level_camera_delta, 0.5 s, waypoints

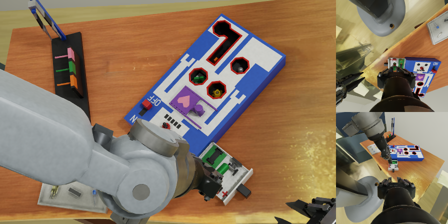R 33 737 124, -43 81 40, 68 1 73, 25. L -72 789 201, 24 95 21, -75 4 66, 13. Camera 850, -18 91 37, 98 19 0

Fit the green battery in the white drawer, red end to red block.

R500500500500500500501 L504511502503503504487
